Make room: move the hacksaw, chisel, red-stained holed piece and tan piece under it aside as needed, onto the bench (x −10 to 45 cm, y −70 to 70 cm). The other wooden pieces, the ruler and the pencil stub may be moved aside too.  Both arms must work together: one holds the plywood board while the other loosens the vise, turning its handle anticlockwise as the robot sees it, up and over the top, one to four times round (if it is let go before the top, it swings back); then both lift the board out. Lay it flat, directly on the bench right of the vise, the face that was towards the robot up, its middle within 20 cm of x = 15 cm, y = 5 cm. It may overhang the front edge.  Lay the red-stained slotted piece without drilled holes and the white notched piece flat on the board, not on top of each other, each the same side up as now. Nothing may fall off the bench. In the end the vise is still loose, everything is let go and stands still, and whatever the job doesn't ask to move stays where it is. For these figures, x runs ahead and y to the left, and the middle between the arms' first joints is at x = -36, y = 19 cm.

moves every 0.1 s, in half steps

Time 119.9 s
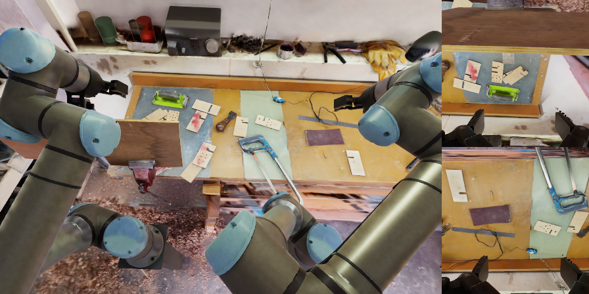C559 R606637373502588547400500505088 L419631380501586551400501501088

R479540532494482497500 L451490497493474493500
R458580565487464491500 L401480492487446487500
R445610588483450490500 L370474489482428484500
R448606584483454490500 L380478486482432484500
R448606584483454490500 L389484479482432484500
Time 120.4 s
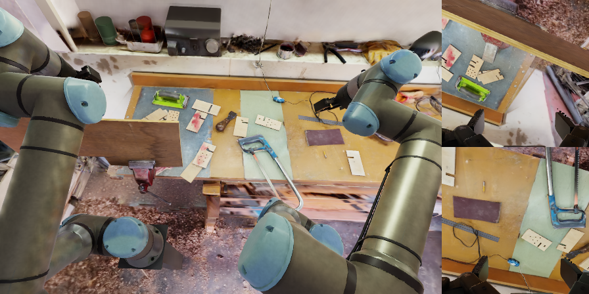C559 R598652385496592539402504480088 L400627378492591541407508465088

R445610586483452488500 L390490471482430484500
R445610586483450488500 L402496464482430484500
R446606584483452490500 L410498463484432484500
R447604586483452490500 L413500461484432484500
R447608588483452488500 L409500459482430484500
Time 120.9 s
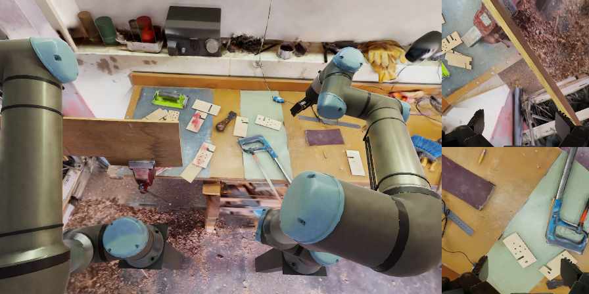C559 R586677404493597524417507445088 L378626371487597522440510421088

R445612590483450488500 L409500457482430484500
R445610590483450488500 L413500459484432484500
R447606588483452490500 L411500459484432484500
R448602584483454490500 L409500459482430482500
R448604584483454490500 L441500474489454489500
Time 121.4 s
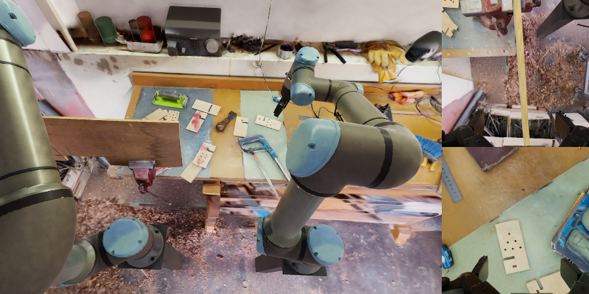C559 R573703426496600507447504415088 L356626360494600501496501400088

R447608588483450488500 L475500489495480494500
R464572558489468491500
R485532526496486496500
hold
hold
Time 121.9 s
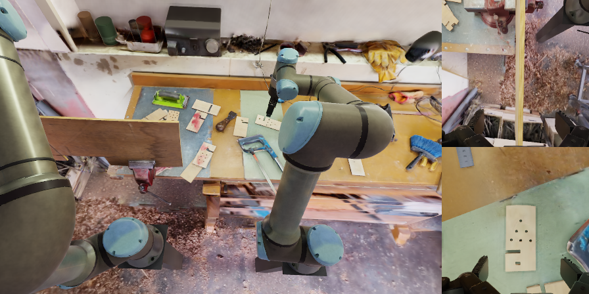C559 R567715435500600500463500407088 L354626359495600500500500400088

hold
hold
R510546495 L500526496500500502473
R517594492 L501552492500500504473
R515624492 L499564492500500504460
R506616497 L500550498500500502467
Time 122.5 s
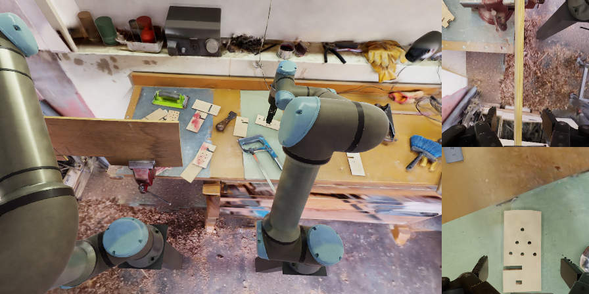C559 R569729435500600501463501407088 L354634359494600500500500400054

R500580498 L498530500500500500460
R500554498 L500516498500500500460
R500522498 L500504498500500500466
R500514500 L500502500500500500481
R500504500498500500460 L500500500500500500492
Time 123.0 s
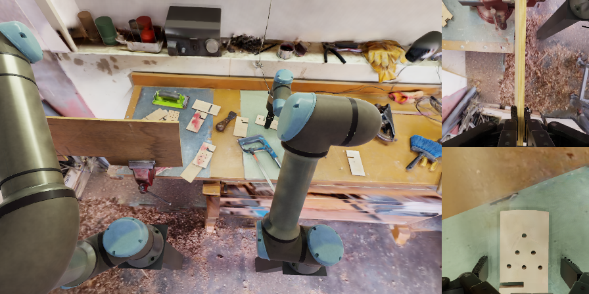C559 R569738434500600500463500407088 L354637359494600500500500400009

R500504500498500500460 L500500500500500500492
R500502500500500500460 L500500500500500500492
R500502500500500500460
R500502500500500500460
R500502498498500500460
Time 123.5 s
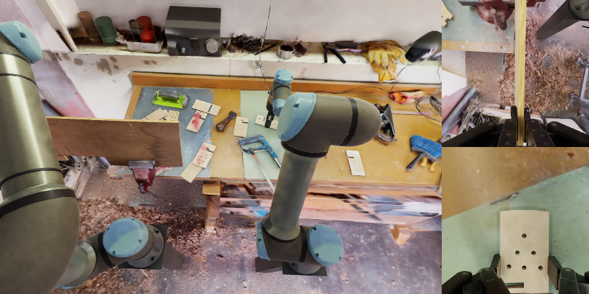C559 R569738434500600500463500407059 L354637359494600500500500400009

R500502500500500500460
hold
hold
hold
R503466494
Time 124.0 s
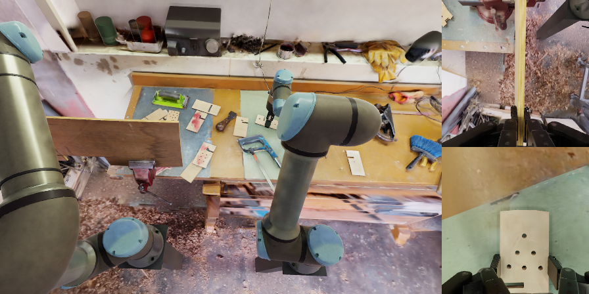C559 R569738435500600500463500407059 L354637359494600500500500400009

R507430489
R535424464500498500490
R557444444
R587474411500494500490
R596486400502494500490
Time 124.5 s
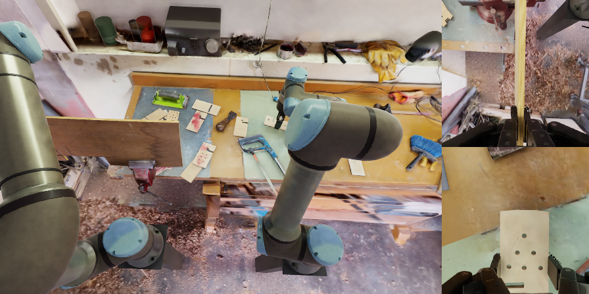C559 R578728425500600500464500407059 L354637359494600500500500400009

R607496388500492500490
R605496391
R602494393500494500490
R598496397502494500490
R600496395502494500490
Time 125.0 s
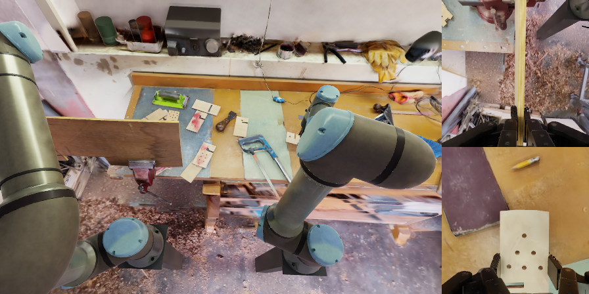C559 R604727397500600499470499405059 L354637359494600500500500400009

R604496393502494500490
R605496391
R605496391502494500490
R602502395500494500490
R596508400500494498490
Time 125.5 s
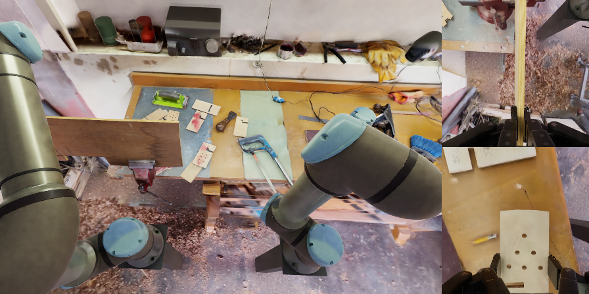C559 R627728373499600500474500404059 L354637359494600500500500400009

R567538431
R543562453502498498490
R516560484
R507540493
R500514502500500500515
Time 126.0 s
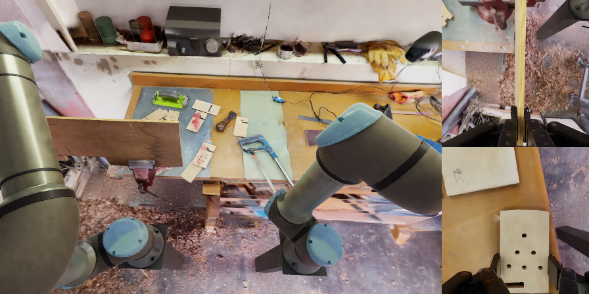C559 R635738365500600500475500403059 L354637359494600500500500400009

R500506500500500500515
R500498500500500500515
R500498502500500500511
hold
hold
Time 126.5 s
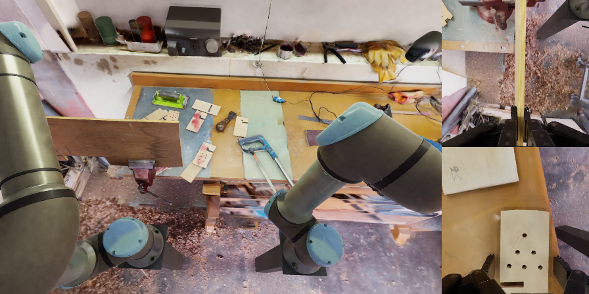C559 R634738365500600500475500403073 L354637359494600500500500400009

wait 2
R490454503500502500500
R481408506500506500500
R442402518500520500515
R406432526500534500515
R369464534500546500515
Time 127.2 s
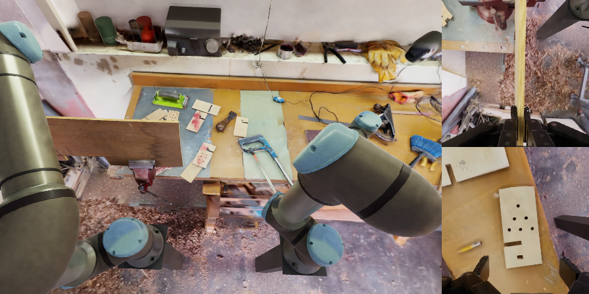C559 R622723368500600500461500408087 L354637359494600500500500400009

R361472537500550500500
R359480537500550500500
R365482536500548500500
R363480538500548500500
R359480539500548500500
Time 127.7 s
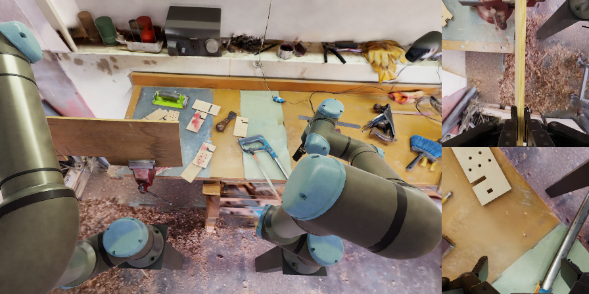C559 R591718377500600500429500429088 L354637359494600500500500400009

R353480539500550500500
R353480537500550500500
R406488524500534500500
R461496510498514500500
hold
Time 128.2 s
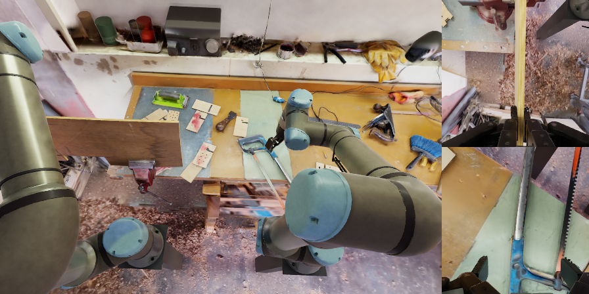C559 R569715382500600501413500450088 L354637359494600500500500400009

hold
hold
hold
R504538500500500500474
R504578500500500500474
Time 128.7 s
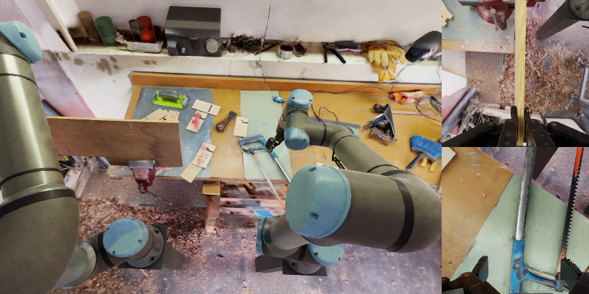C559 R570718383500600500413500450079 L354637359494600500500500400009

R504608498500500500475
R502608498500500500491
R500578498
R500554498
R500520500500500500460
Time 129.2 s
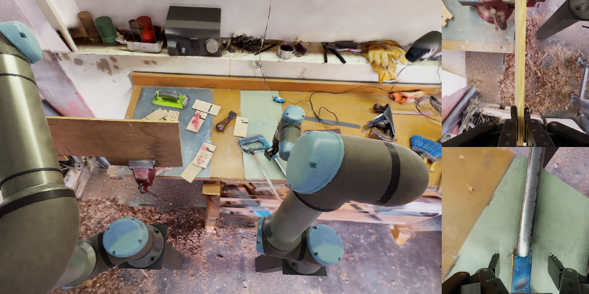C559 R570736383500600500413500450062 L354637359494600500500500400009

R500512498500500500460
R500502498500500500460
R500502498500500500460
R500502498498500500471
R498502498498500500471
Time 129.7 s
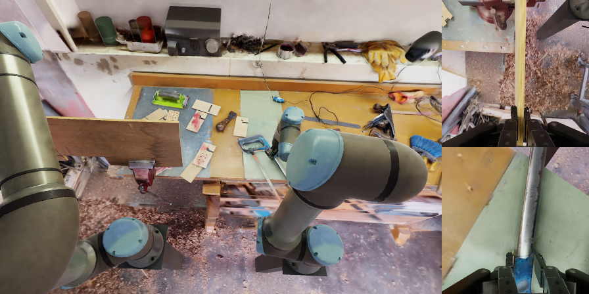C559 R570737383500600501413500450029 L354637359494600500500500400009

R498468498498500500471
R500434498
R506414517502494500490
R509424533502486500490
R524452574502466500490
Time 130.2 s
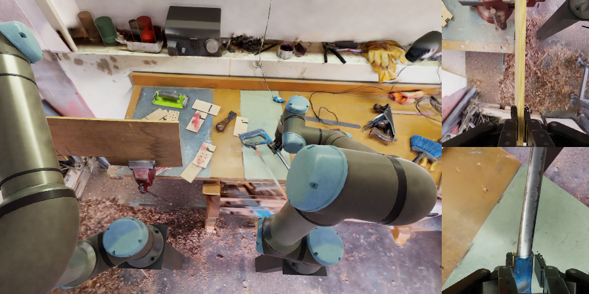C559 R571726385500600500415500447029 L354637359494600500500500400009

R535472603502452500490
R543492626502440500490
R543496626500440500490
R541500624500440500490
R543498626500442500490
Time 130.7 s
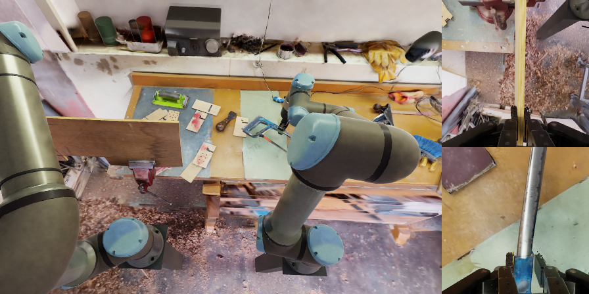C559 R580722413500600500449500414029 L354637359494600500500500400009

R543500628500438500490
R546500634500436500490
R537516609500446500490
R529530585500460500490
R515558545500480500490
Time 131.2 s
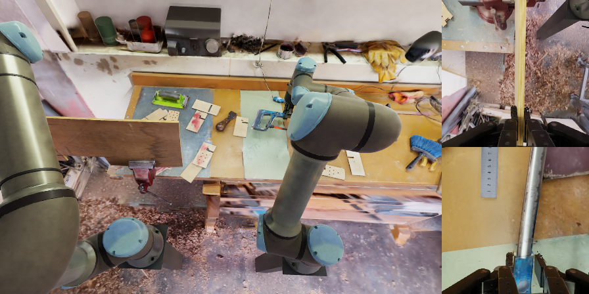C559 R588726437500600499487499401029 L354637359494600500500500400009

R509574525502490500490
R502564504
R500542502
R500514502500500500515
R498508500500500500515
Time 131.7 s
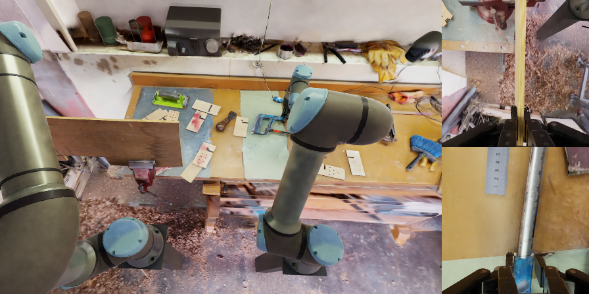C559 R589736439500600500489500401029 L354637359494600500500500400009

R498500500500500500515
R500500500500500500510
hold
hold
hold
R487460495500496500540
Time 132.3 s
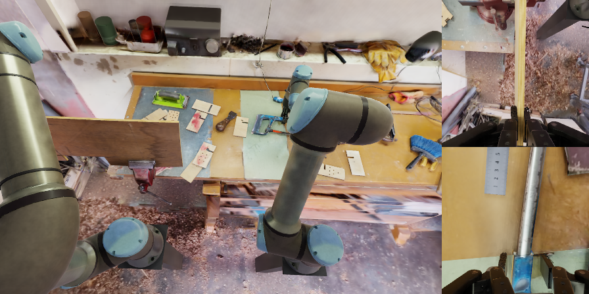C559 R589736438500600500489500401044 L354637359494600500500500400009

R475420489500492500540
R434416469500476500540
R405444454500464500530
R373474435500454500517
R366480431500452500500
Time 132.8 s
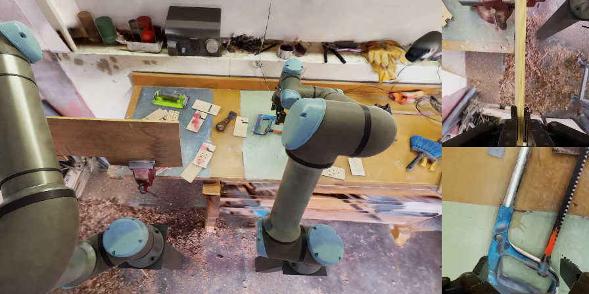C559 R571723429500600500512500401087 L354637359494600500500500400009

R362486428500450500500
R362486430500448500500
R362486430502450500500
R362486430502450500500
R364486430500450500500
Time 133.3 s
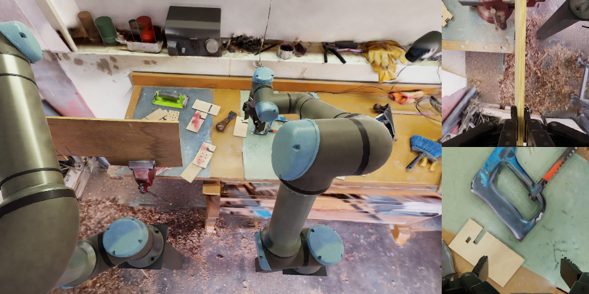C559 R540720413500600500550500413087 L354637359494600500500500400009

R364486430500448500500
R362486428500450500500
R362486428500450500500
R362486428500450500500
R362484432500448500500
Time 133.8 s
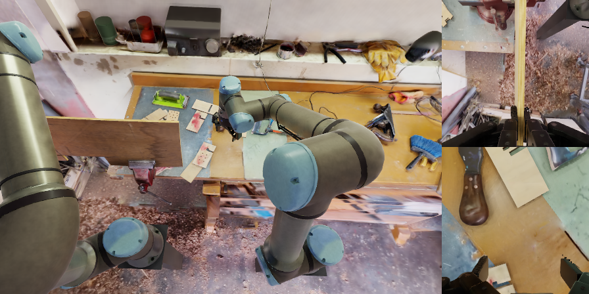C559 R509718397500600500579500439087 L354637359494600500500500400009

R360484430500448500500
R360484430500450500500
R413492455500468500500
R462496480500486500500
hold
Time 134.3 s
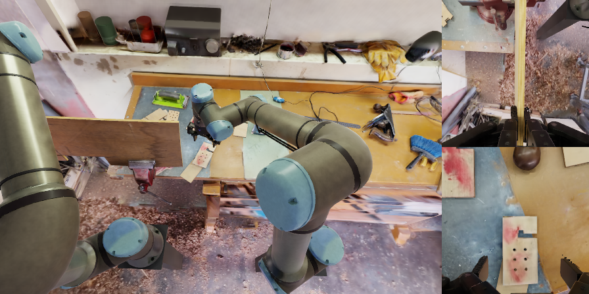C559 R488715387500600500593500462087 L354637359494600500500500400009

hold
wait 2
R500544500
R498588498500496500500
R500618496
R500612498
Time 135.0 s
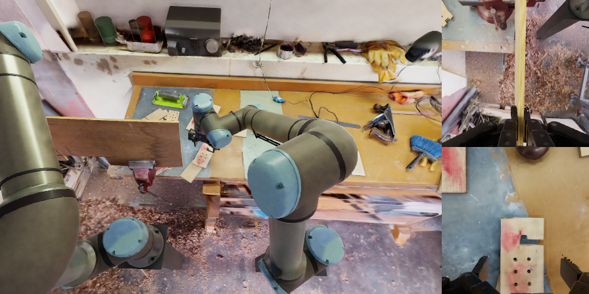C559 R488727387500600500593500464087 L354637359494600500500500400009

R502580498
R502554498
R502522498
R500512498
R500502498500500500460
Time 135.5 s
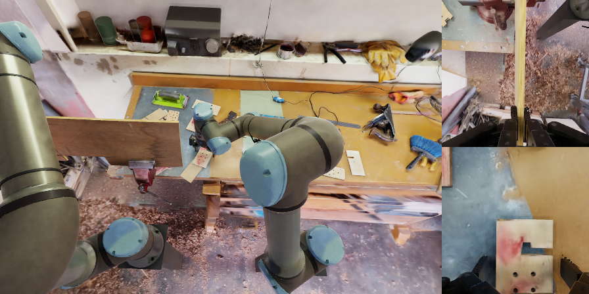C559 R488739387500600500593500464087 L354637359494600500500500400009

R500502498500500500460
R500502498500500500460
R502502498500500500460
R502502498500500500460
R502502498498500500460
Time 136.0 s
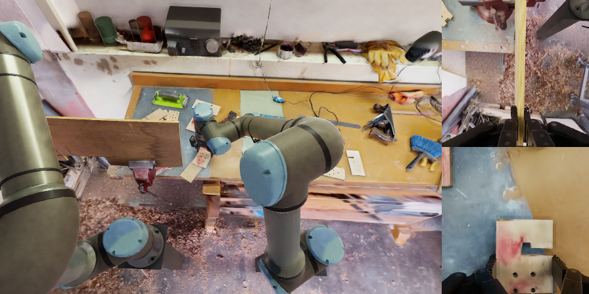C559 R488739387500600501593500464067 L354637359494600500500500400009

R502502498498500500460
hold
hold
hold
R502464500
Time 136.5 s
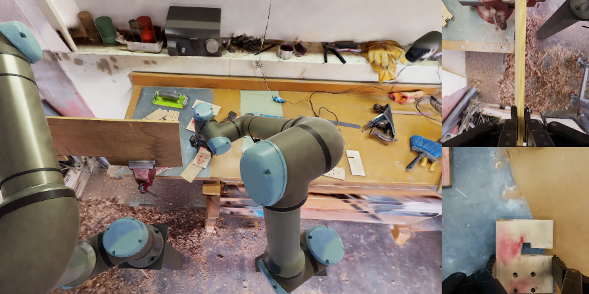C559 R488739387500600500593500464067 L354637359494600500500500400009

R502426500
R512410519502506500490
R526424534502512502490
R559456568502528500490
R580472592500538502490
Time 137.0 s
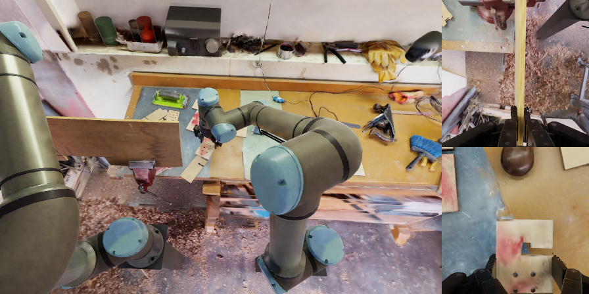C559 R495725394500600500589500454067 L354637359494600500500500400009

R598490614502546500490
R602496616500546500490
R600498614500546500490
R598498611500544500490
R598498611502546500490
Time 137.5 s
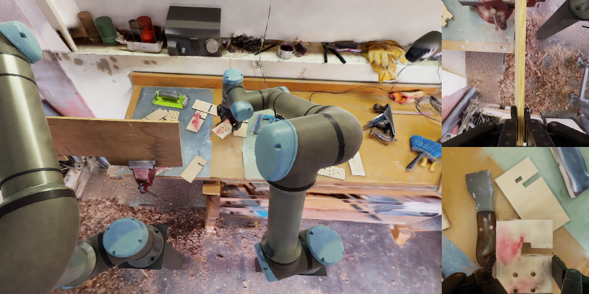C559 R517724419500600499567500426067 L354637359494600500500500400009

R602498614502546500490
R602498612500546500490
R598498609500544500490
R598498609500544500490
R602498614502546500490
